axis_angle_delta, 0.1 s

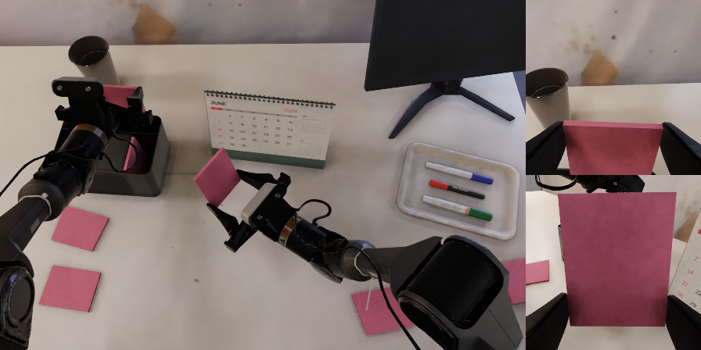R 325 75 134, 59 79 -17, 80 -60 0, 75. L 497 280 199, 93 -8 -36, -8 -100 0, 75. Camera 4 -4 849, 44 2 -90, 0 -100 -2

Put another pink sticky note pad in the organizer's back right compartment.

right position: 0.0 0.0 0.3; rotation: 0.90 -0.41 -0.14 0.5; gripper: 6.4
left position: 0.1 0.0 1.4; rotation: -0.17 -0.98 0.00 2.2; gripper: 6.5
